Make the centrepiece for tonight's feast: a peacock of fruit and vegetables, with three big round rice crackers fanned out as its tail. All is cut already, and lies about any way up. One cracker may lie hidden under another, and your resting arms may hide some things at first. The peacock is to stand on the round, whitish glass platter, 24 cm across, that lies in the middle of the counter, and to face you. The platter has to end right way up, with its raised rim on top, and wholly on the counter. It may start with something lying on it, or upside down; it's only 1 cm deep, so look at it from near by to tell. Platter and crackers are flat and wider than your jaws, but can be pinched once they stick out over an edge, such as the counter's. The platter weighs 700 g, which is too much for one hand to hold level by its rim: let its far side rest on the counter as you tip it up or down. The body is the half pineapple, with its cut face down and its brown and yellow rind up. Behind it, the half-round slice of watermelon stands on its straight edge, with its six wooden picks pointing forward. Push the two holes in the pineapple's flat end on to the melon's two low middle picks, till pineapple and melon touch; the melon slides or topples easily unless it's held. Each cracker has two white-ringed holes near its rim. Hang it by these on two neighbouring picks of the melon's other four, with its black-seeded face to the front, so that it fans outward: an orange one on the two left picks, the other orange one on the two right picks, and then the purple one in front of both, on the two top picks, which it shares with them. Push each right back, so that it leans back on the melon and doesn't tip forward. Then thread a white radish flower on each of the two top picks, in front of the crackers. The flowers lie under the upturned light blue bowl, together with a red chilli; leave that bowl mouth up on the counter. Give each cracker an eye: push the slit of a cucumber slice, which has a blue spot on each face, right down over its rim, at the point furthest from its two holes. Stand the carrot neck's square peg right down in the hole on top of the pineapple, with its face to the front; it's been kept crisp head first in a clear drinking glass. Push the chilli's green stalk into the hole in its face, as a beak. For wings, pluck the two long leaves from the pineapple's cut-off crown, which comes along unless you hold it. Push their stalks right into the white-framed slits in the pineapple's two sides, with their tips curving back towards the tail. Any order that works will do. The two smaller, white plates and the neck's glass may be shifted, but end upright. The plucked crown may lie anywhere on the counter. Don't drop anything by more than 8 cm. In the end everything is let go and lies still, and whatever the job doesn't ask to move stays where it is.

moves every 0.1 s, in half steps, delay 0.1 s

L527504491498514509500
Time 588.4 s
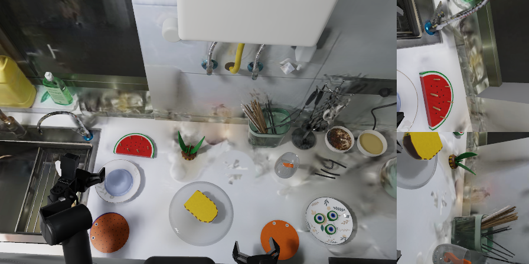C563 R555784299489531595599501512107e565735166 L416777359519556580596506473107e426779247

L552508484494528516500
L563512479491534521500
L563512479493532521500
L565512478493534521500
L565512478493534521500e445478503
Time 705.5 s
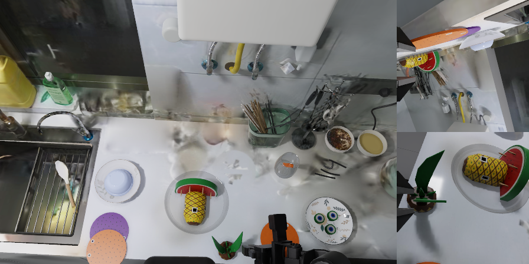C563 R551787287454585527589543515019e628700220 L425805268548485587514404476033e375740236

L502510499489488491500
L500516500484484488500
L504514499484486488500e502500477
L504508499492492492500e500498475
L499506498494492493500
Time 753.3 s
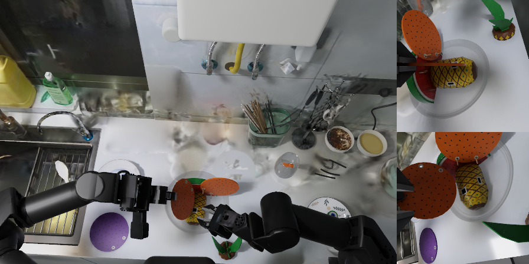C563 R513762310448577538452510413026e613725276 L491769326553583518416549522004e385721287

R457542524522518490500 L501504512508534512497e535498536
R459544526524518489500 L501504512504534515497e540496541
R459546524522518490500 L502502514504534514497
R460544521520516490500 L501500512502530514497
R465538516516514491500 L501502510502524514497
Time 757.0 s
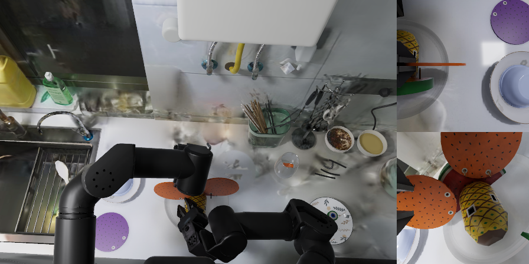C563 R499776321472564572436543437026e591742289 L493776338480597488507513599004e451684311

L502504508
L503502512
L501502510
L499502504
hold
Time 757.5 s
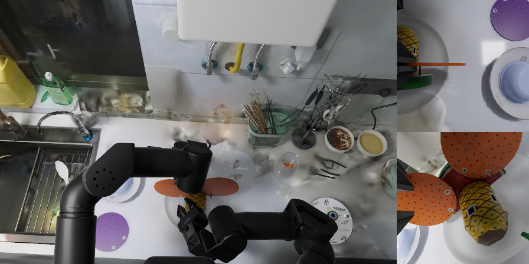C563 R499776321472564572436543437026e591742289 L493776340481597488507514599004e450686312

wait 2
L501504510
L500504516
L500504516
L500502508
L500502506e495516505
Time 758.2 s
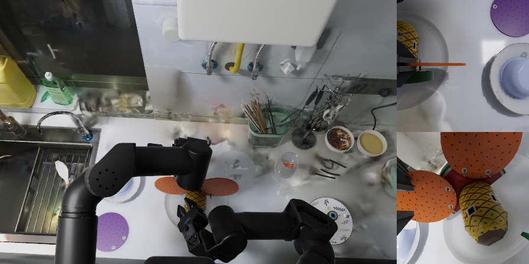C563 R499776321472564572436543437026e591742289 L494777343481597488507514599004e451687312

L501502510e493520506
L501504510
L501504510
L501502510
L501502504
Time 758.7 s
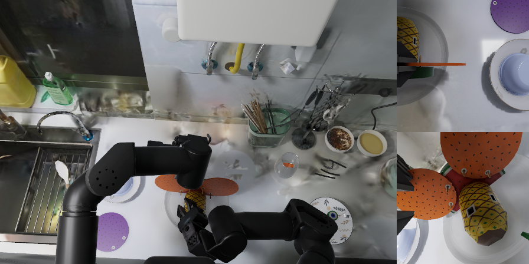C563 R499776321472564572436543437026e591742289 L494777346481597488506514599004e451689313

hold
L500502500498500499519
L500502500498500499519
L498500501500500500515
hold
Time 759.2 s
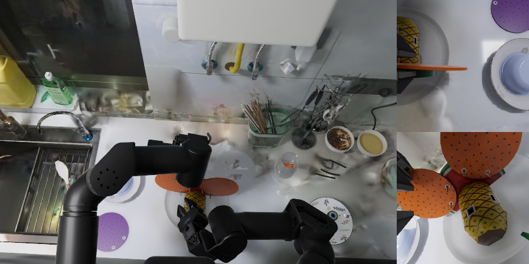C563 R499776321472564572436543437026e591742289 L494777346481597487507515599019e451689313

hold
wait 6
L501462502500494500500
L501422504502488499500
L482442496506476498514
L458482484508466498514
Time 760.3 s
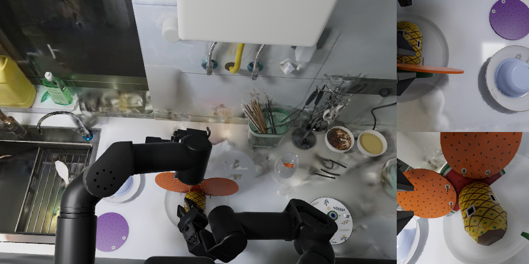C563 R499776321472564572436543437026e591742289 L492769346481597487500513599024e450686312

L447506471503464497519
L449512466503464497513
L449518466503464495518
L447520471503466495512
L461512486502476499507
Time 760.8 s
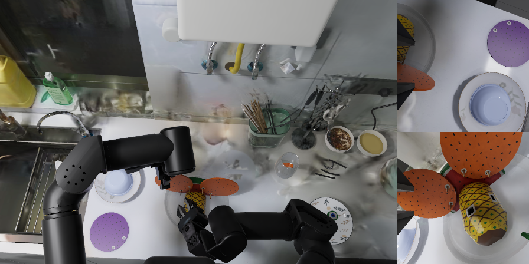C563 R499776321472564572436543437026e591742289 L479771339487598488468508594051e437688313

L459516486502478499512e467486492
L451526478504472499511e451478486
L444524484504474501507
L447526481502476501513
L446532475504472499511
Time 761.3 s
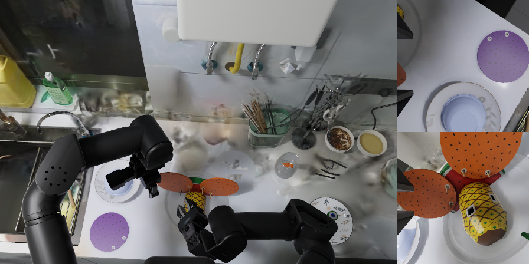C563 R499776321472564572436543437026e591742289 L467776335491599489448505585067e425685310

L449530479502474499508e453482480
L448532477502474499505e455486479
L444534476504472501500
L453530478502476501500
L457530479502474499500
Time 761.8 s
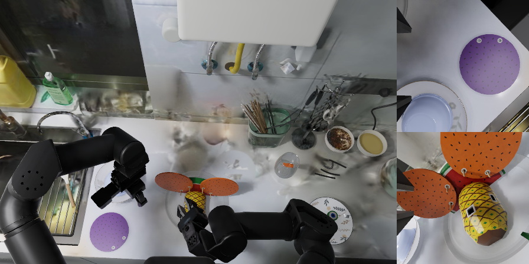C563 R499776321472564572436543437026e591742289 L454784329494599491429502570079e411684305

L453536478504468499500
L461530479502476499500
L466526480501476498500
L462528481504470499500
L471522483502478499500
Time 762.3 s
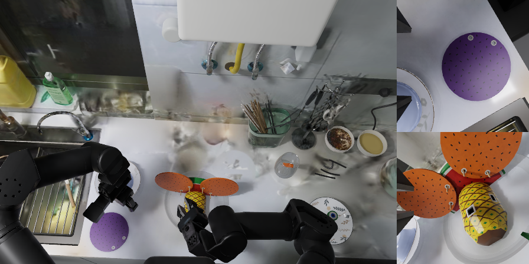C563 R499776321472564572436543437026e591742289 L444792325496600493414500551079e399687299

L477516485501478498500e459520472
L476514488504472499500
L480514487503476497500
L484510488503478497500
L483506490504476499500
